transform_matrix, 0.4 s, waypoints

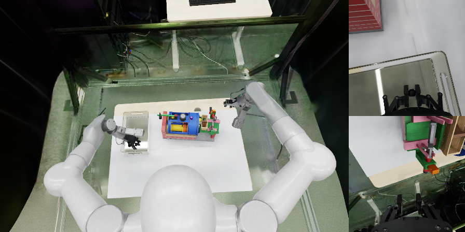R 562 -303 220, 29 22 -93, 13 96 26, 25. L 437 219 52, -9 -49 -87, -99 17 1, 12. Camera 30 4 1229, 43 -1 -90, -6 -100 -2
right matrix: -0.947 0.131 0.293 0.562 0.199 0.956 0.215 -0.303 -0.252 0.262 -0.931 0.220; gripper: 0.025
left matrix: -0.140 -0.986 -0.094 0.437 -0.856 0.169 -0.489 0.219 0.498 0.012 -0.867 0.052; gripper: 0.012

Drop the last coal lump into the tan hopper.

right matrix: -0.947 0.130 0.294 0.562 0.198 0.956 0.215 -0.303 -0.253 0.262 -0.931 0.220; gripper: 0.026
left matrix: -0.109 -0.994 -0.019 0.420 -0.839 0.103 -0.534 0.135 0.533 -0.043 -0.845 0.175; gripper: 0.000
